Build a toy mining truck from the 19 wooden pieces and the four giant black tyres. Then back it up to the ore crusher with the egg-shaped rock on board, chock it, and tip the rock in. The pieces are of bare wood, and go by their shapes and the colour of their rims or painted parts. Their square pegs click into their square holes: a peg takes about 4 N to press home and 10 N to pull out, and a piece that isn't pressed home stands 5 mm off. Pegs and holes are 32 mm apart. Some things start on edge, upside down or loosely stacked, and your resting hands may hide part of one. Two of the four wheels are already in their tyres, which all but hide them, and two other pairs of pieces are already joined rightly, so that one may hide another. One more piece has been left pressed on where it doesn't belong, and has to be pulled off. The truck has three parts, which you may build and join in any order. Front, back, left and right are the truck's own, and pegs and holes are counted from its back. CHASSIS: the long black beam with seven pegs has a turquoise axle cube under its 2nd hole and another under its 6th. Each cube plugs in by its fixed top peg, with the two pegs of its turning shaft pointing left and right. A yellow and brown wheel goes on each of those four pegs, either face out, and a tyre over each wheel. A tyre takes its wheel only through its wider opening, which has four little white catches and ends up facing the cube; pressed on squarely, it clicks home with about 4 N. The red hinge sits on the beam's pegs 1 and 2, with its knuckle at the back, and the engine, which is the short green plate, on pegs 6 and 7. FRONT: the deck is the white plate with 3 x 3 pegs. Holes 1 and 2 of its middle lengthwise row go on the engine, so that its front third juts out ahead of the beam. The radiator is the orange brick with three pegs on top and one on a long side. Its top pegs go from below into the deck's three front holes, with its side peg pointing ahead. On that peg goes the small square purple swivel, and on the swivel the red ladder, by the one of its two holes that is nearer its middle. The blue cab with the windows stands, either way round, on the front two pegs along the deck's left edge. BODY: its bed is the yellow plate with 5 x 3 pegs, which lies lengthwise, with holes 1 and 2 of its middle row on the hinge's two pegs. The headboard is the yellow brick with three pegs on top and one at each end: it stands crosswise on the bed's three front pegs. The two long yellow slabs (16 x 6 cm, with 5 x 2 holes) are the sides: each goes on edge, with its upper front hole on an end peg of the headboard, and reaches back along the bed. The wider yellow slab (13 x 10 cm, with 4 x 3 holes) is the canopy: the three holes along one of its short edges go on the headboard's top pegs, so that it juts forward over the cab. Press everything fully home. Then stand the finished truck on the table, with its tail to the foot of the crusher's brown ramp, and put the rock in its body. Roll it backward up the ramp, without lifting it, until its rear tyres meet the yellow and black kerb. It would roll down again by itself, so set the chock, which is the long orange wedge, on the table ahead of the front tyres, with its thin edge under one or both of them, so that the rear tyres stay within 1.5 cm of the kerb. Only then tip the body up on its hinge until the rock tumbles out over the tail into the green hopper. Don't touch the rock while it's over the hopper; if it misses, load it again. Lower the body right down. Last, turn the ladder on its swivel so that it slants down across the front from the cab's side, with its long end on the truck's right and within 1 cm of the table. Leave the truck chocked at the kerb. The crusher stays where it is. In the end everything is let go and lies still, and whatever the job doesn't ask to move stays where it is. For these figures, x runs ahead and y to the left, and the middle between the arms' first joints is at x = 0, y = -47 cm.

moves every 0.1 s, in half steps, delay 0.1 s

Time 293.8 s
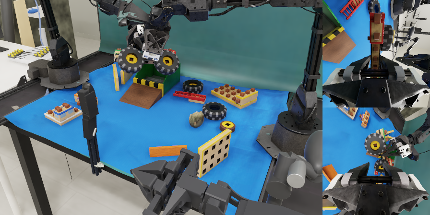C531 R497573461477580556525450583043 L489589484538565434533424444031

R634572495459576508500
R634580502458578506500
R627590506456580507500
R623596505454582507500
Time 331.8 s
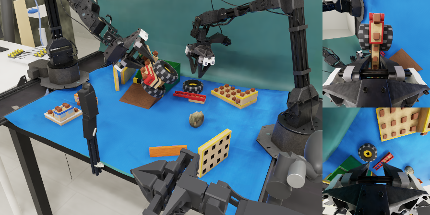C531 R539614508498600500538501408043 L494588472577564501436577501031

R500512508
R498500507
R500498506
R499500504
R499500504
hold
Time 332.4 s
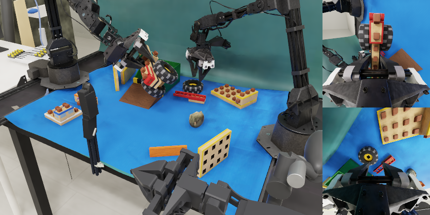C531 R539616509500600500538501407043 L494589472577564501436577501031

hold
hold
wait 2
R500514500
R498526501
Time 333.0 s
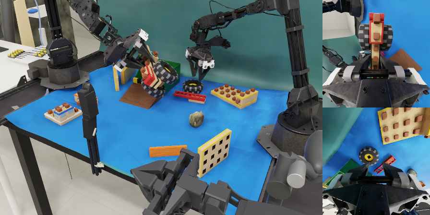C531 R539616510500600500538501407043 L494589472577564501436577501031

R499534498
R501538496
R502536493
R504526493
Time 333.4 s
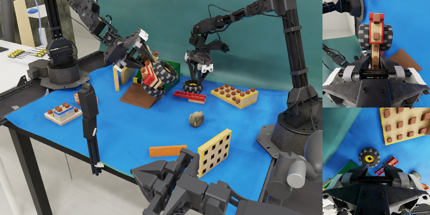C531 R538621511499600501538502407043 L494589472577564501436577501031

R503520491
R503522491
R503524491
R503524491
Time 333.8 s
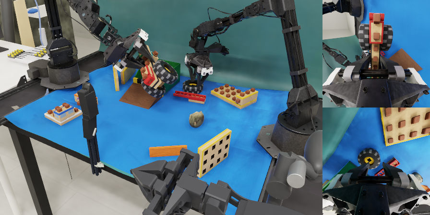C531 R538624511499600502538502407043 L494589472577564501436577501031

R504522493
R503520491
R503518491
R503512491
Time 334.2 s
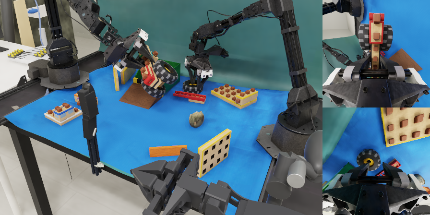C531 R538626511499600502538502407043 L494589472577564501436577501031

R503508491
R503508491
R503508491
R503508491
R502506493
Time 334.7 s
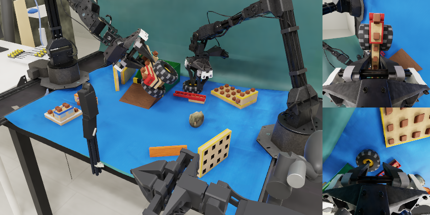C531 R539627510500600501538501407043 L494589472577564501436577501031

R501502496
hold
hold
hold
R500500500500500500460
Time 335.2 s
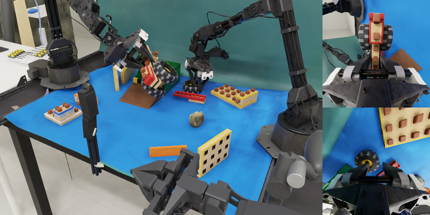C531 R539627510500600500538501407043 L494589472577564501436577501031

R500500500500500500460
R500500500500500500472
R500500500500500500477
R500500500500500500477
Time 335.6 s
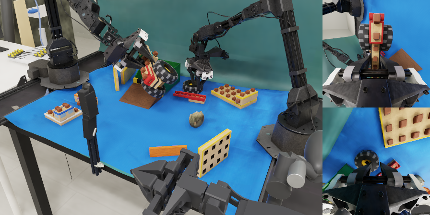C531 R539627510500600500538500407024 L494589472577564501436577501031

R500500500500500500477
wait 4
R497466497
R493434496501502502490
R466392477499510517490
R435362465500520534490
R417348452500524542490
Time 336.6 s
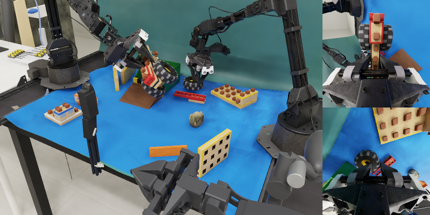C531 R534613504491599496529499404024 L494589472577564501436577501031

R415348446499526544490
R414350444499526544490
R414350444499526544490
R416350444499526544490
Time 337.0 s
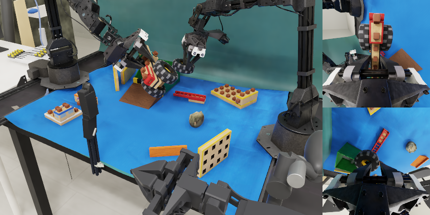C531 R522594496470595497513500401024 L494589472577564501436577501031

R416350444499526544490
R418350443499526544490
R418348441499526546490
R434374453499518538490
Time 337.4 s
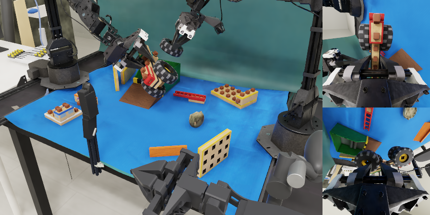C531 R507570485446584502493497400024 L494589472577564501436577501031

R450402465500512529490
R472438483503506518490
R486458494503502511490
R491470498504500507490
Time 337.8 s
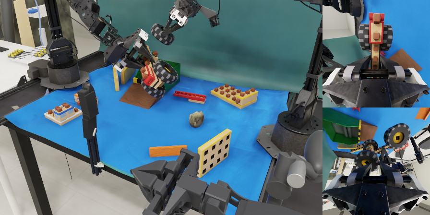C531 R503563481440580503489496401024 L494589472577564501436577501031

R493472498504500507490
R493474498504500507490
R493474498504500507490
R495480497
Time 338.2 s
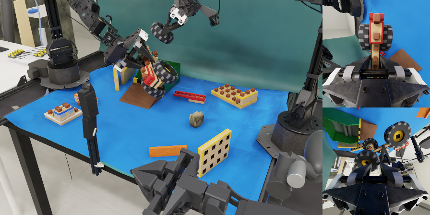C531 R503561482439579504488496401024 L494589472577564501436577501031

R496486499
R498494499
hold
hold
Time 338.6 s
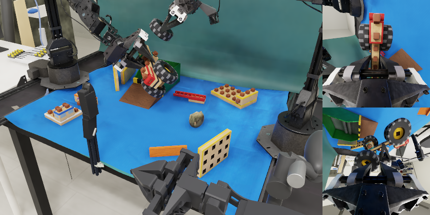C531 R502560481438578505489497401024 L494589472577564501436577501031

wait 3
R508514500
R515526500
R523544499498498499490
R529558498
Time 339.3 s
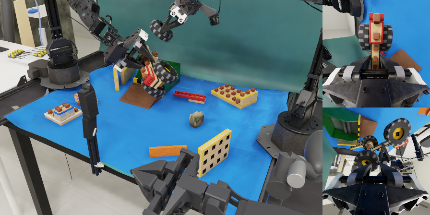C531 R503562480437577504490497401024 L494589472577564501436577501031

R523546501
R507542502
R496540501
R492544500
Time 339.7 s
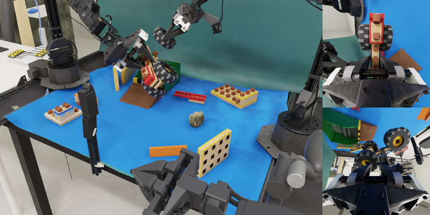C531 R505568481436577505489497401024 L494589472577564501436577501031

R493536498
R491538497494498495490
R489540499494498495490
R490542501496498495490
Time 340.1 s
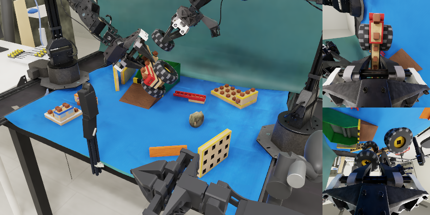C531 R503570481436577505489497401024 L494589472577564501436577501031

R489542499496498495490
R491540498
R494538500496498495490
R498532499
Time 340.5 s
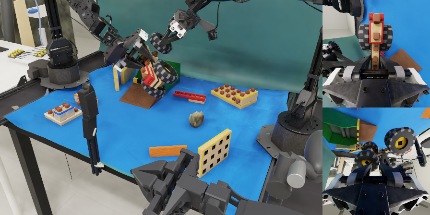C531 R502572481436577505489497401024 L494589472577564501436577501031

R498530499496498495490
R498532499496498495490
R498532499496498495490
R498530499
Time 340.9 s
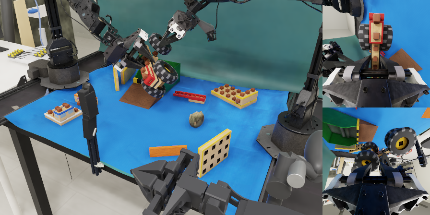C531 R501572481436577505489497401024 L494589472577564501436577501031

R499530498496498495490
R499528498496498495490
R501528498496498495490
R501528498496498495490
R501520498
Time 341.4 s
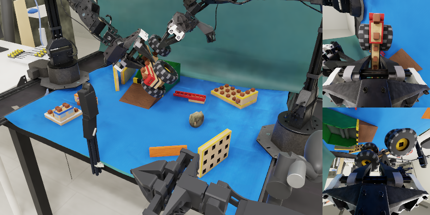C531 R501575481437578504489496401024 L494589472577564501436577501031

R500510500
R500506500
R502504499
hold
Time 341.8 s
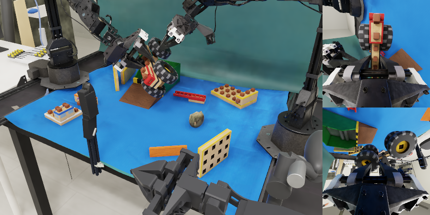C531 R501576481438578503490496401024 L494589472577564501436577501031

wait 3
R498502501
R498504501
R498504501
R496504501
R496502501
R496502499
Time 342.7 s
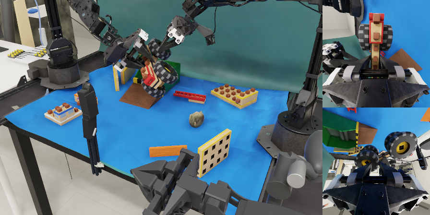C531 R501577481438578503490496401024 L494589472577564501436577501031

R496502499
R496502499
R496504499
R496506499
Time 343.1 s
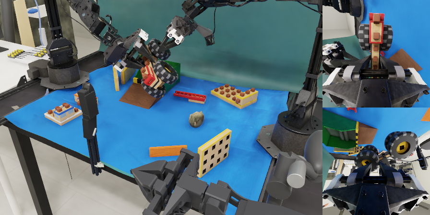C531 R500577481438578503489496401024 L494589472577564501436577501031

R495504497
R498502499
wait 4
R496504501
R495506504498498501490
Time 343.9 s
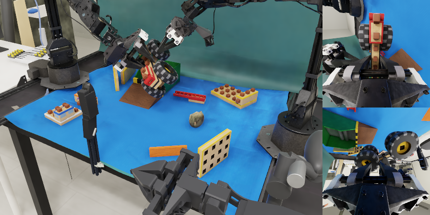C531 R500578481438578503490496401024 L494589472577564501436577501031

R495510504494496502490
R495510504494496502490
R493510504494496502490 L501496502
R492514502 L501496502
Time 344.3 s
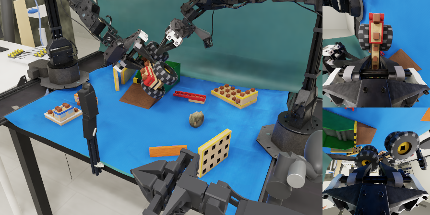C531 R499579481437577500492493401024 L493589472576565501435576500031

R492514502 L501496502
R491514497 L502492501
R493512496 L502492501
R494510495 L502492501
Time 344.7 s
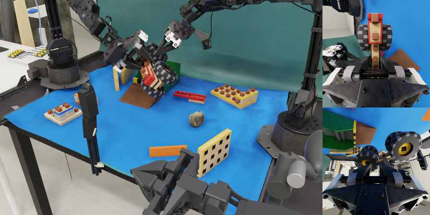C531 R498580482436577500492493401024 L493590472576565501435576500031

R496510493 L504494501
R496510493 L502494499
R498500494499500498490 L502494499
R503488497503504497490 L502494499
R503490497 L502494499
R503490497 L502494499
R501492498 L501496502
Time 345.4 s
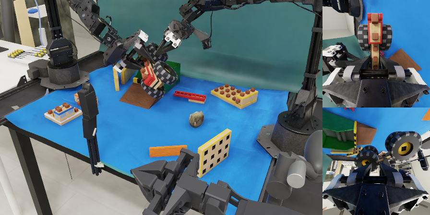C531 R498580481437578501491494401024 L493589472576565501435576501031

R501494498
R501494498
R501494498
R501494498
R501494498
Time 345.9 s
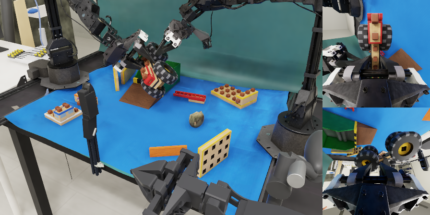C531 R498580481437578501490494401024 L493589472577564501436577501031

hold
hold
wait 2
R500500500500500500520
R500500500500500500520
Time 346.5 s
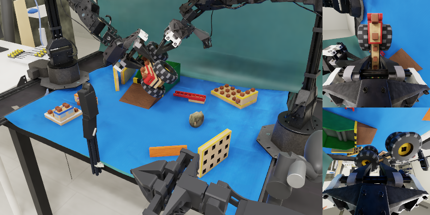C531 R498579481437578502490494401027 L494589472577564501436577501031

R500500500500500500516
R502498506 L499504496
R499498504 L498502494
R501498504 L498502494
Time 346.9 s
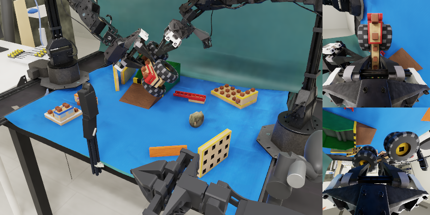C531 R498579481438578501491494401043 L494589473577564501436577501031

R501498504 L498502494
R499498504 L498502494
R501498504 L498502494
R520474504 L499502496
R539450505 L499502496
R535454506 L499502496
R519468509
R504484505
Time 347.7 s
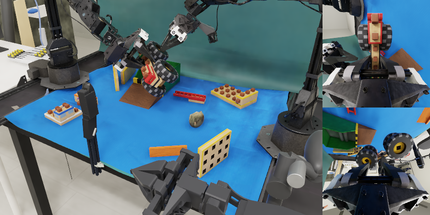C531 R503575481438578500491493401043 L494588472577564501436577500031

R499488504
R501488504 L498504499
R501488504 L500504500
R501490504
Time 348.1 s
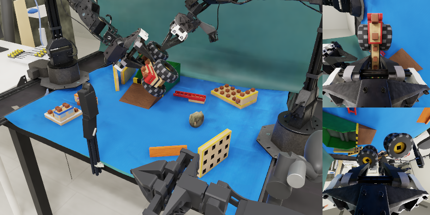C531 R503574481438578501491494401043 L494588472577564501436577501031

R501492504
R501496502
hold
hold
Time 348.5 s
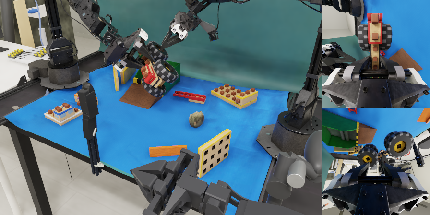C531 R503573481437578501491494401043 L494589472577564501436577501031

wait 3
L492508500492480500490
L483514499481464499490
L471524494468440499490
L464530490461424497490
L457534490458416498490
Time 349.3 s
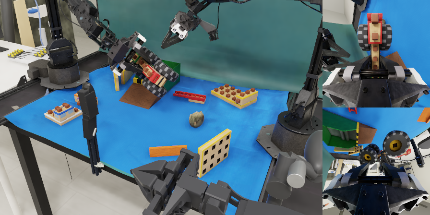C531 R503573481437578501491494401043 L489593471573566518445572457031

L455534490458414498490
L457534494458412498490
L457534496458412498490
L455536495458412498490
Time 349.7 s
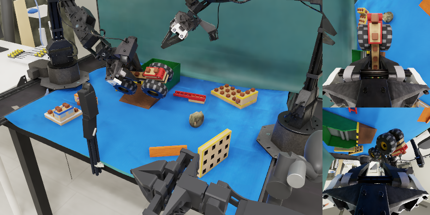C531 R503573481437578501491494401043 L482599470561572533477556421031

L453536495456412501490
L455536495456412501490
L455536495456412501490
L455536497456412501490
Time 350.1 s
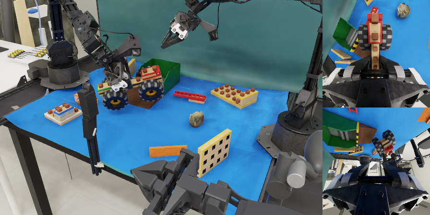C531 R503573481437578501491494401043 L474606467541583539527530409031

L456538501456410501490
L458538500456410501490
L461536501456410501490
L466532506468430503490
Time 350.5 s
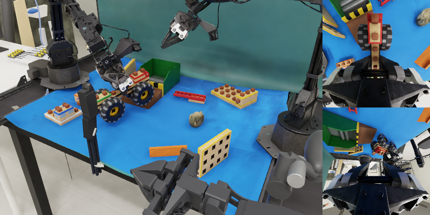C531 R503573481437578501491494401043 L467612464522593530574504433031

L471520509476450503490
L483506511486474502490
L489498514494490502490
L494496516
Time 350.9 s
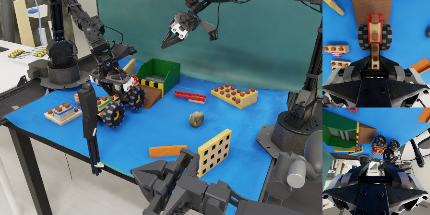C531 R503573481437578501491494401043 L464615463515596524586499450031

L494496516
L494494516
L494494516
L497496511
